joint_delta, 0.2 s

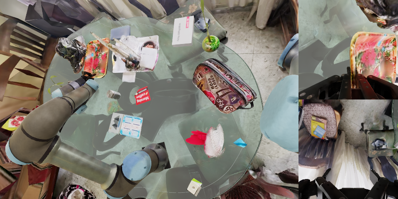R joints 45 -128 110 -95 -70 -41, 363 -516 438, 50 -7 -86, 13 99 0, 88. L joints 116 -50 102 -171 -119 135, 675 626 26, 54 -34 -77, 63 -43 64, 8. Camera 1 -1 852, 33 33 -89, -36 -82 -44

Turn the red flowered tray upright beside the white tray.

L501495497516501501539
